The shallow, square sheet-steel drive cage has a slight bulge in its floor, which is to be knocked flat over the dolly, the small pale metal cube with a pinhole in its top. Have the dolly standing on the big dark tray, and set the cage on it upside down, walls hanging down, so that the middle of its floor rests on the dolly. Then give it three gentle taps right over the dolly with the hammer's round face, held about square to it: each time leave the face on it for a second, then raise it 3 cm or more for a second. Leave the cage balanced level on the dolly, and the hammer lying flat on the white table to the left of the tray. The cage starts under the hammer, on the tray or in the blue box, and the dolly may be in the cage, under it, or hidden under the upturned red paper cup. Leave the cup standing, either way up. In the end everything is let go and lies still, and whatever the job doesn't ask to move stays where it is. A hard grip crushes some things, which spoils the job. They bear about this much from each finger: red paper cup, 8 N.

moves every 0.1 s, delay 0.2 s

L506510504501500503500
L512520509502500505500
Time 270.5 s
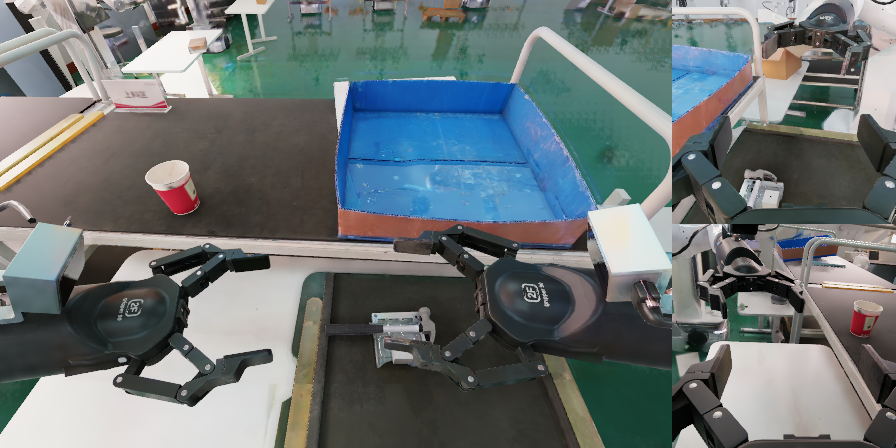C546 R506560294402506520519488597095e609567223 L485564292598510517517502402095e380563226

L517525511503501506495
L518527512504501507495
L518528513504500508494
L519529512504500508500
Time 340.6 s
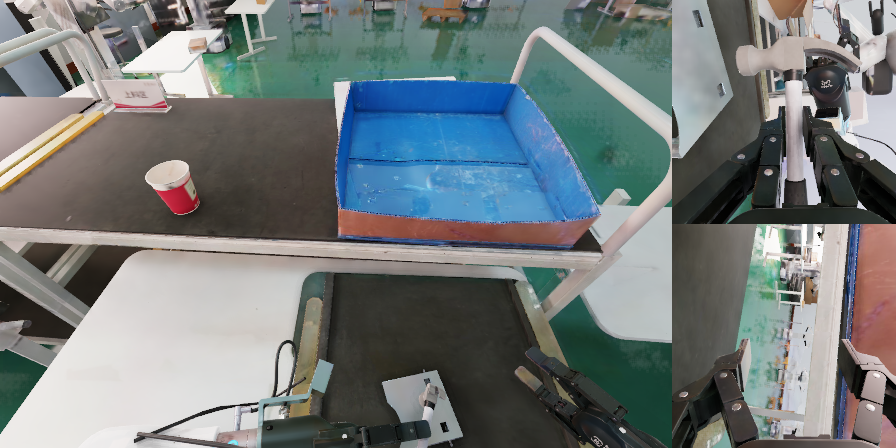C546 R574631301447515584486401509069e603582186 L530637276598515513517402491013e407591226

L501509500
L500509500
L500509500
L500506501
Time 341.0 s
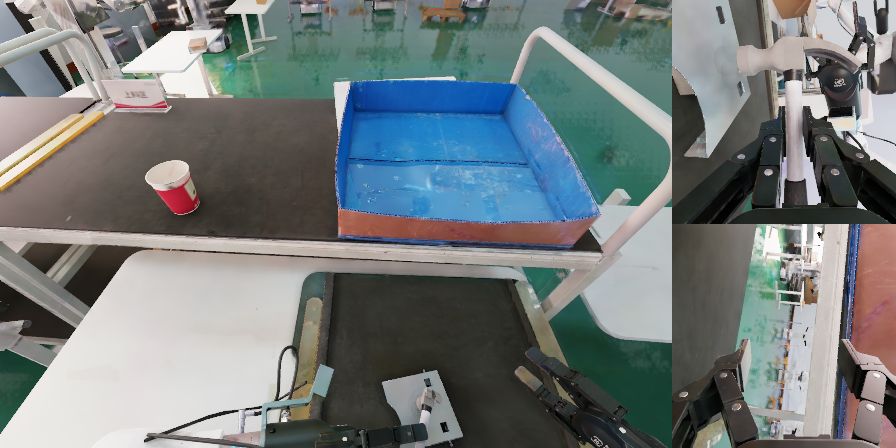C546 R574631301447515584486401509069e603582186 L530643276598516513517402491013e411593227

L501503501
L501503501
L500504501
L500505501
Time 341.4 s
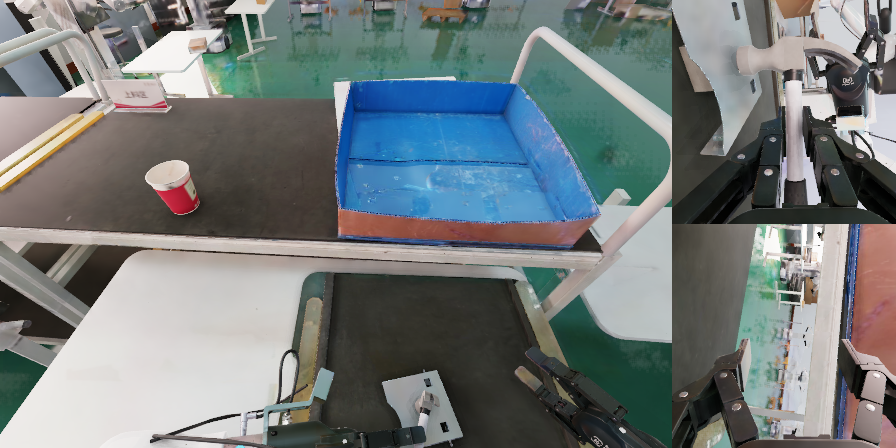C546 R574631301447515584486401509069e603582186 L530646275598516512517402491013e414594228

L500503502
L500502501
L499502501
L499502501
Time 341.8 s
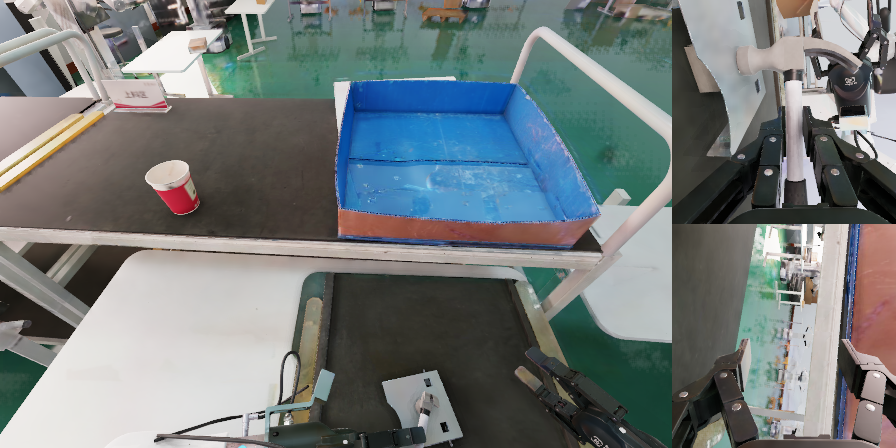C546 R574631301447515584486401509069e603582186 L530647276598515512516402491013e416595229

L499502501
L499502501
L499502501
L499502501
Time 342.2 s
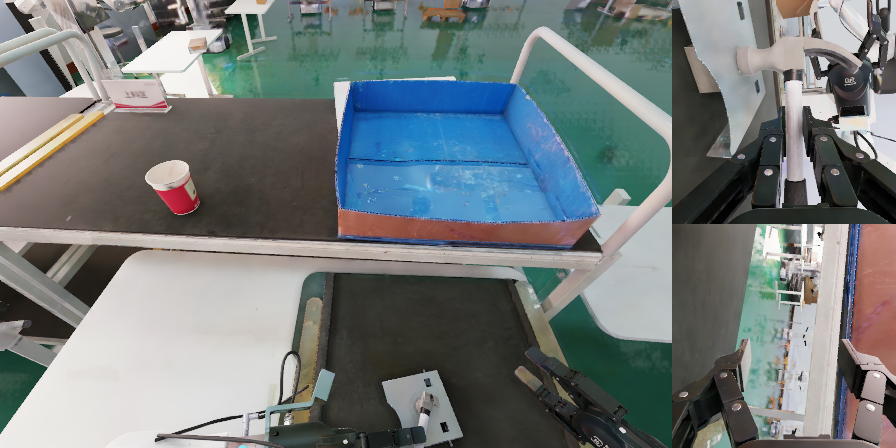C546 R574631301447515584486401509069e603582186 L530647276598515513516402491013e415594229

L499502500
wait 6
L499490500
L499478500
L500469499
L501468498
L501481498
L501493499
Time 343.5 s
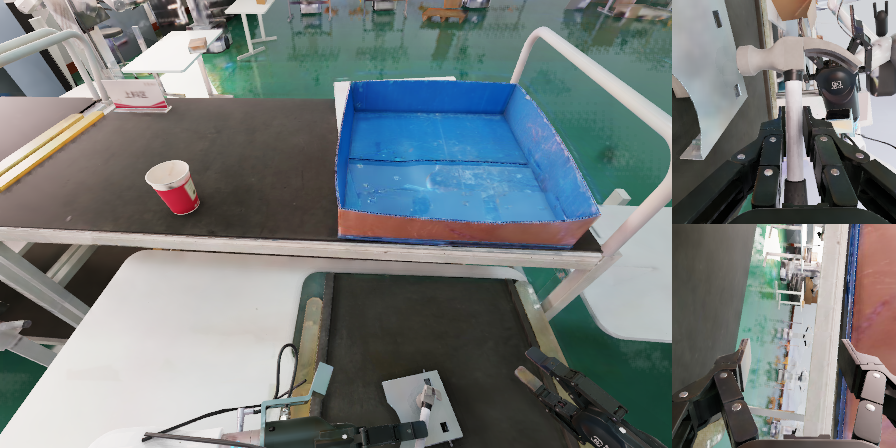C546 R574631301447515584486401509069e603582186 L530637276598516513517402491013e408592227

L501497499
L501496498
L502495498
L502495498
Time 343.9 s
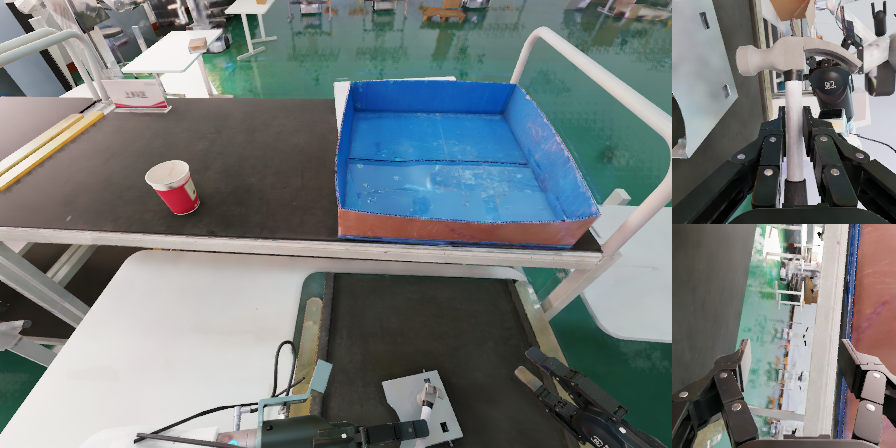C546 R574631301447515584486401509069e603582186 L530637276598516513517402491013e406591226

L501496499
L501497500
hold
hold
hold
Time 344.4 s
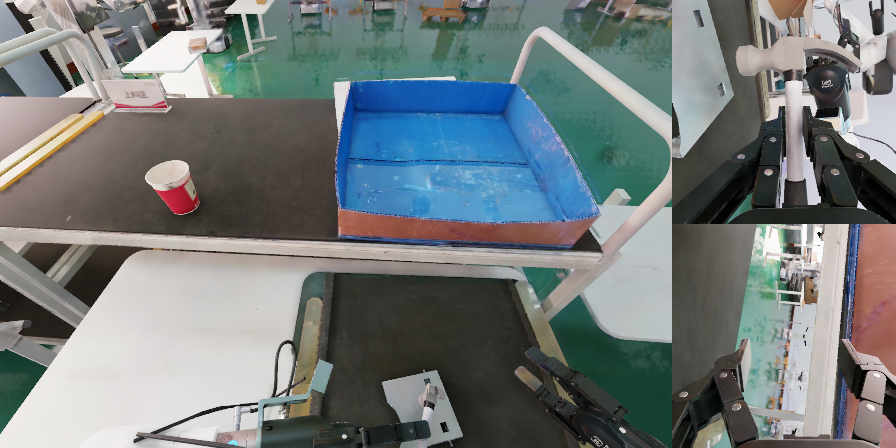C546 R574631301447515584486401509069e603582186 L530636276598515513517402491013e404589227

hold
L489501506505503506490
L477503512510505512490
L468505519513504515490
L467508518513504516490
L467508518513505516490
L466507520513505515490
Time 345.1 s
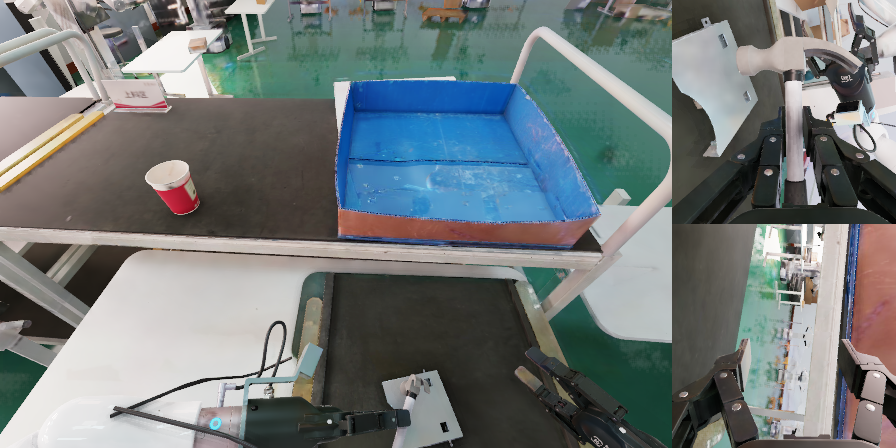C546 R574631301447515584486401509069e603582186 L522637280595529510531408477013e399582231

L478505512508502509490
L478506512507502509490
L472508513509504512490
L475505517509502510490
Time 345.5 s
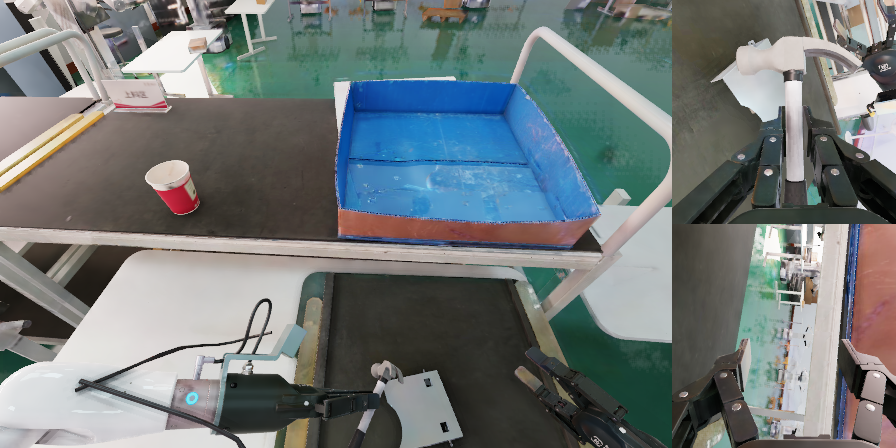C546 R574631301447515584486401509069e603582186 L510639286589545509545419462013e392572236

L475505515508502509490
L470508515509503511490
L471507519509502510490
L472507518508502509490
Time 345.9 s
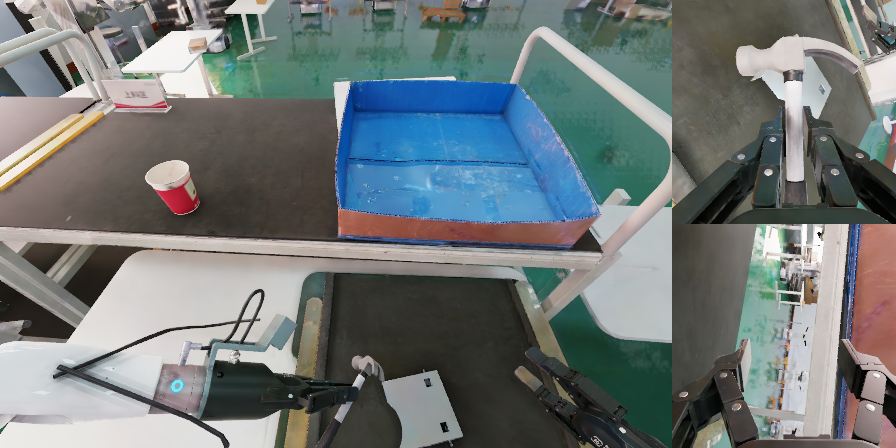C546 R574631301447515584486401509069e603582186 L500641292582556512554432450013e389565238

L469508518509502509490
L464509521509502510490
L465510520509502511490
L466509521509502510490
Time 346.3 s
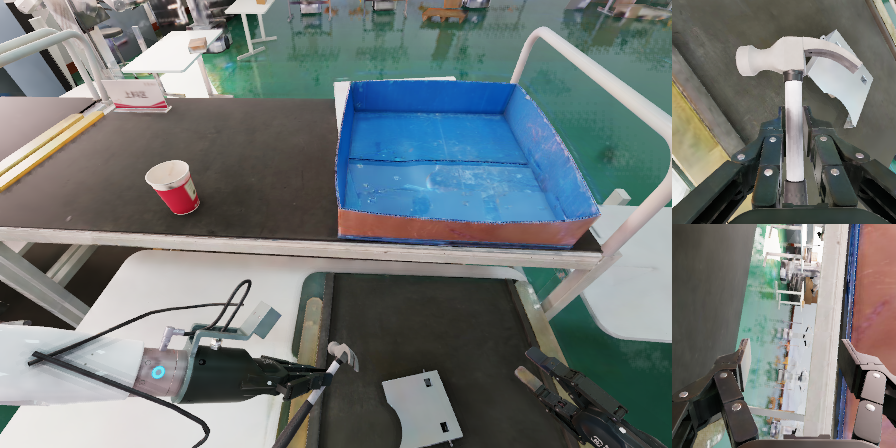C546 R574631301447515584486401509069e603582186 L488644299575565516560446441013e387560239

L465509521509502510490
L476506515505501507490
L477506514506501507490
L472508517508502509490
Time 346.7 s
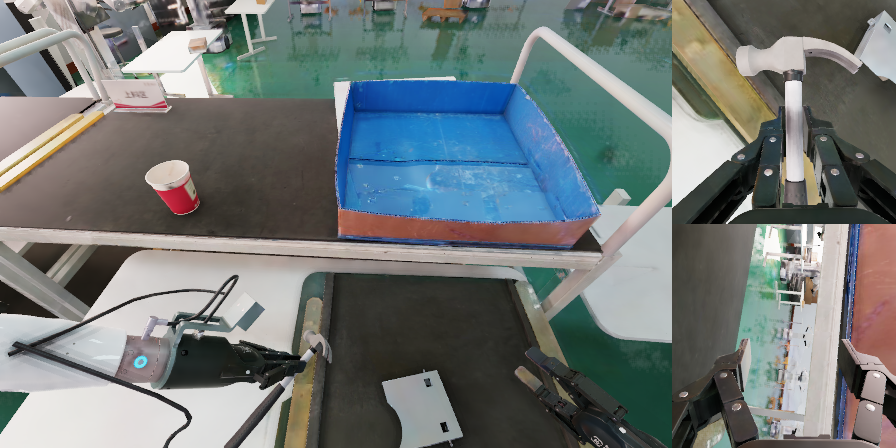C546 R574631301447515584486401509069e603582186 L476647305566572521564460434013e385557239

L465509521509502510490
L464509522509502511490
L464510521509502511490
L467508520509503510490
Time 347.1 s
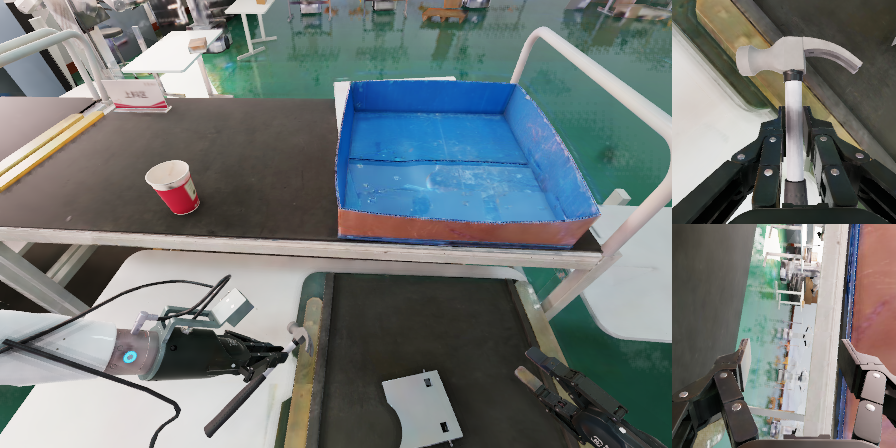C546 R574631301447515584486401509069e603582186 L465651311558577526565476428013e384555239

L467508520509503511490
L465510521509502512490
L468509520509502511490
L469510519509502510490
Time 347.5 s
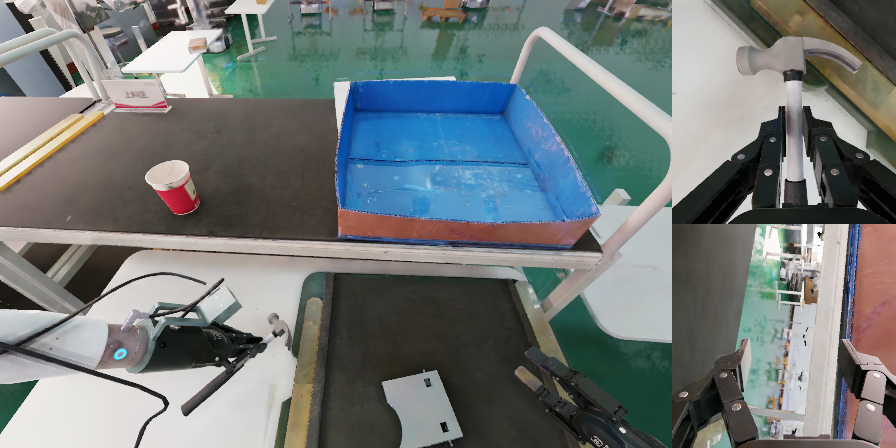C546 R574631301447515584486401509069e603582186 L453655318547582533564494423013e384553238

L469513519509502510490
L470515516508503510490
L481509510505502506490
L488510508503500504490
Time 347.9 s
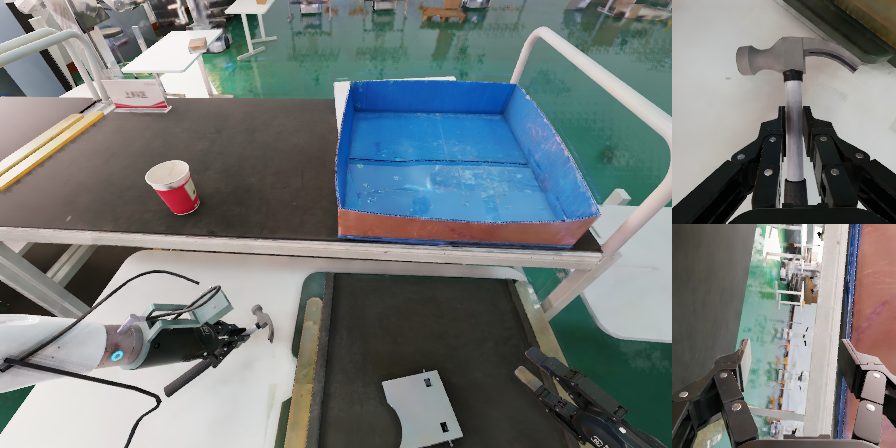C546 R574631301447515584486401509069e603582186 L442660324537584540560512421013e383554238

L490515507502500503490
L491517505502501503490
L493513505
L495509505502500502490
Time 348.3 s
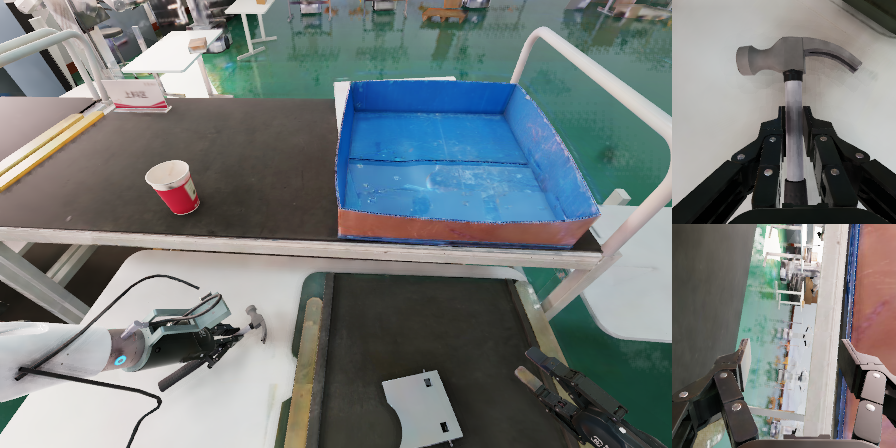C546 R574631301447515584486401509069e603582186 L438665326534584542559516421013e384556237

L496507504
L499506503
L499507502
L498507503
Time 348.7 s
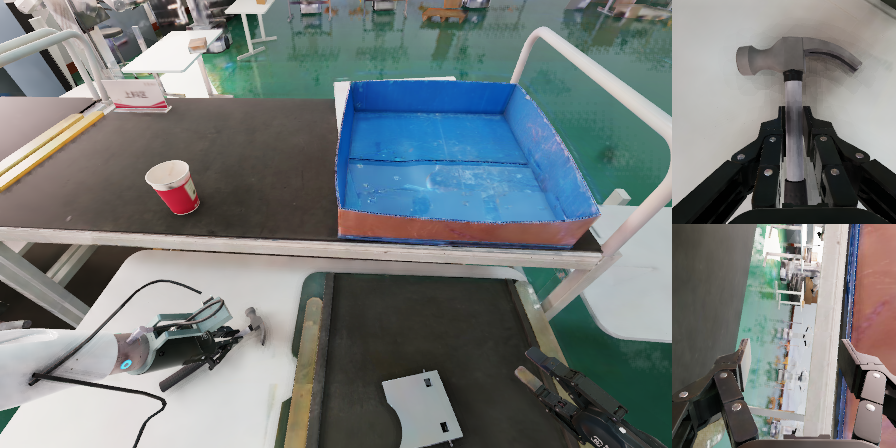C546 R574631301447515584486401509069e603582186 L437668327532584543559518421013e385558238

L498507503
L498504503
L499501503
L499500503
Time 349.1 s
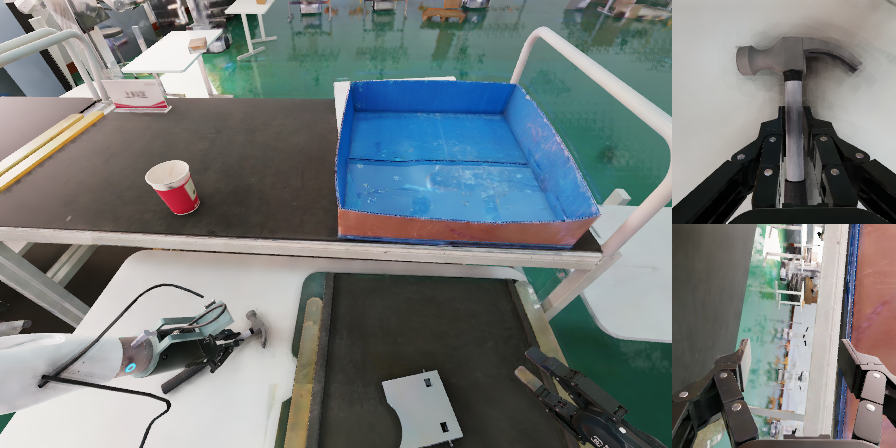C546 R574631301447515584486401509069e603582186 L437671327532584543559518421013e385559238

L499499503
L499499503
L499499503
L499499502
hold
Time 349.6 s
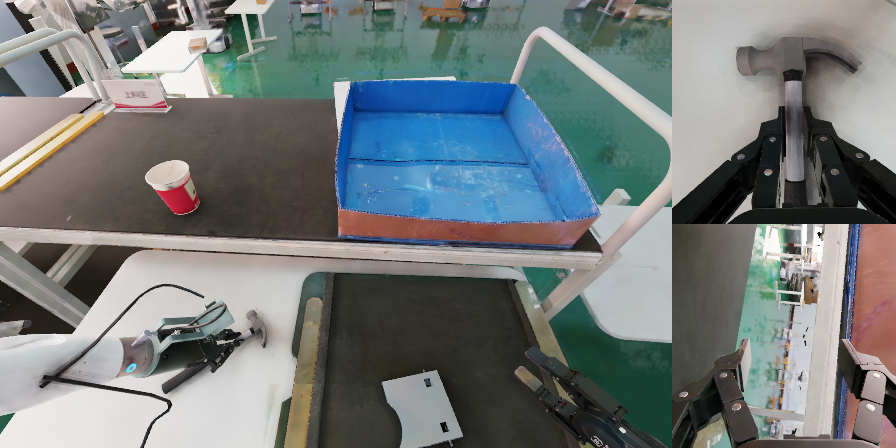C546 R574631301447515584486401509069e603582186 L437671327532584543559518421013e386559238

L499500501501500500527
L499500501500500500527
L498501499500500500523
L498502498500500500507
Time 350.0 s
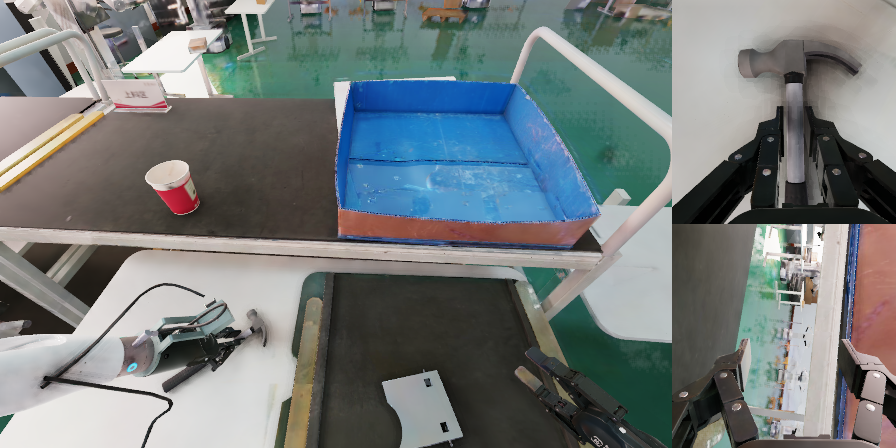C546 R574631301447515584486401509069e603582186 L437670328533583544559519421033e386560238

L500501498
hold
hold
hold
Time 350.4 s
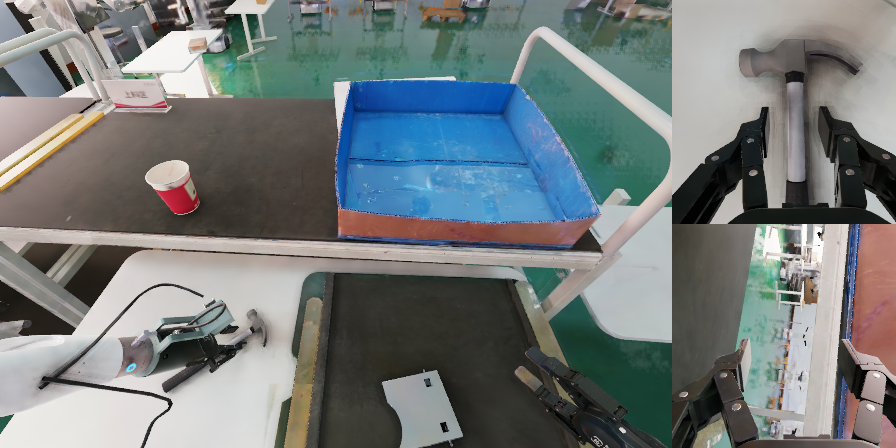C546 R574631301447515584486401509069e603582186 L437671328533583544559519421039e385559237

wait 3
L500487500
L500474500
L498460503500503501500
L497456501500505501500
L496455502501510500516
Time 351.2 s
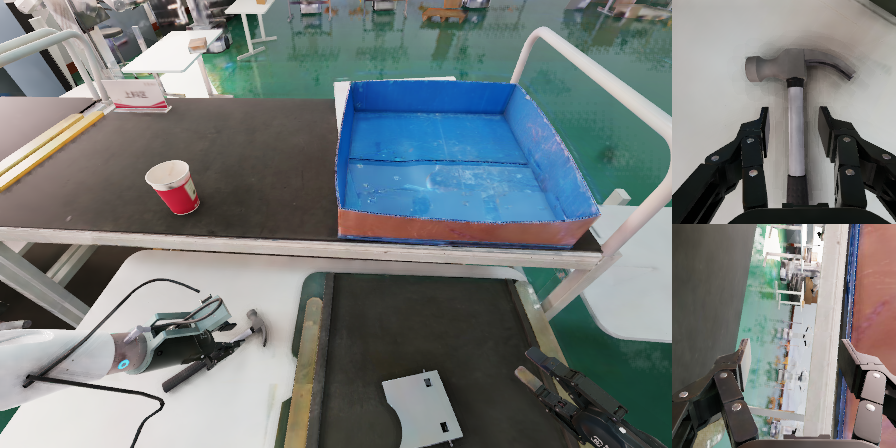C546 R574631301447515584486401509069e603582186 L437662327533584543557519420039e383555237

L495461500500515500516
L494463501499515499523
L498462502499516498515
L499463501499517498521
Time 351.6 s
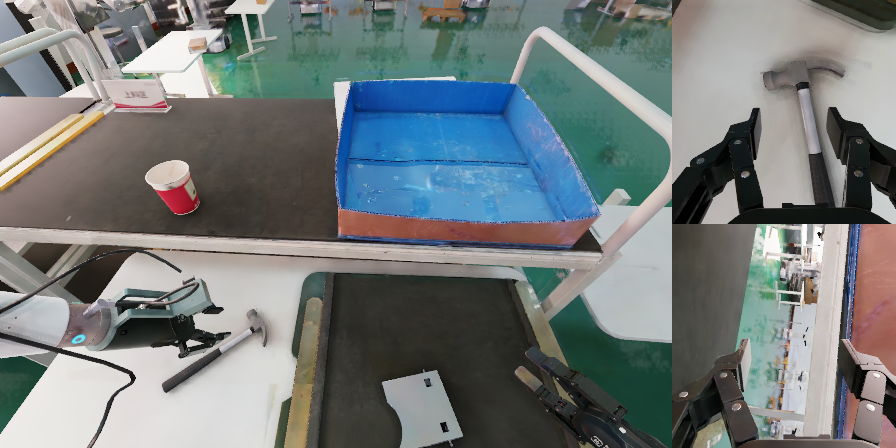C546 R574631301447515584486401509069e603582186 L434646327540584537540520410058e383547240

L499462501500517499514
L503477500500509499509
L505491501
L503500499
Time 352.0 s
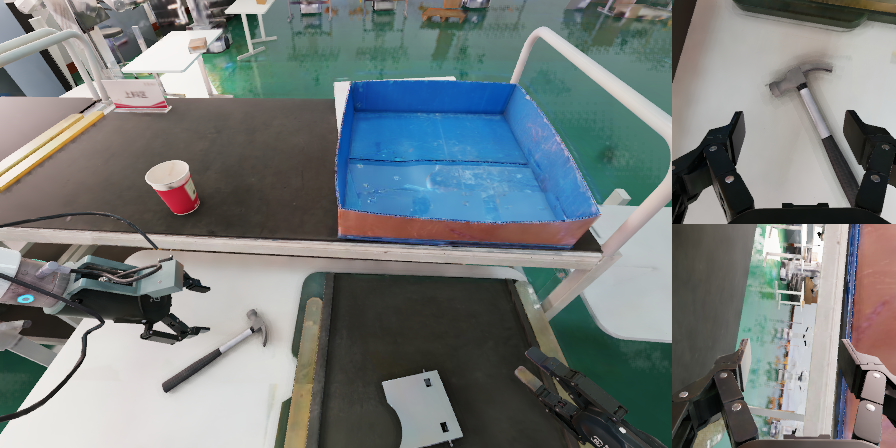C546 R574631301447515584486401509069e603582186 L433633328547584528520520404079e388542247

L502500499
L502500499
hold
hold
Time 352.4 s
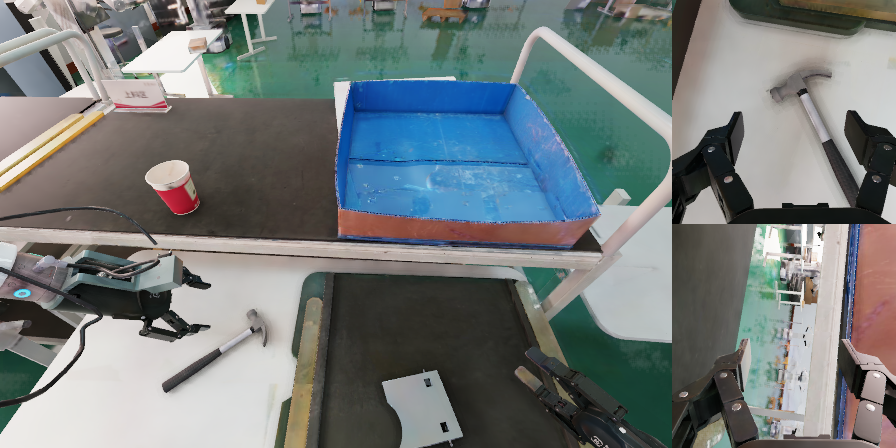C546 R574631301447515584486401509069e603582186 L433633327547584527520520404079e389541248

hold
hold
hold
hold
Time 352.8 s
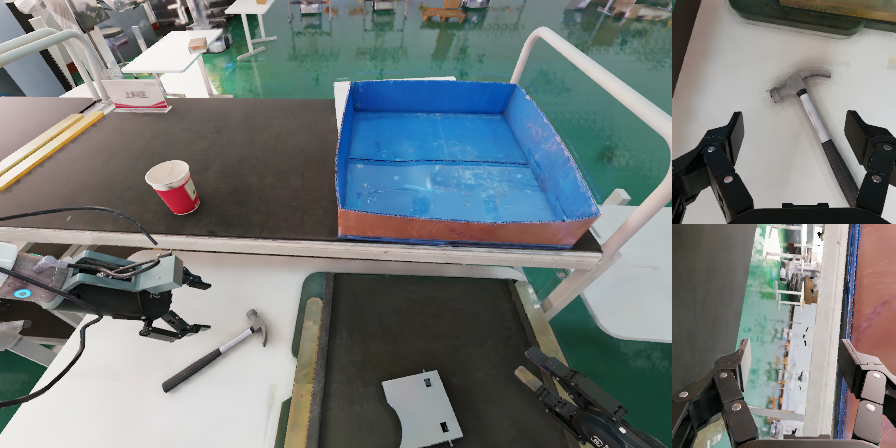C546 R574631301447515584486401509069e603582186 L433633327547584527520520404079e389541248

hold
hold
hold
hold
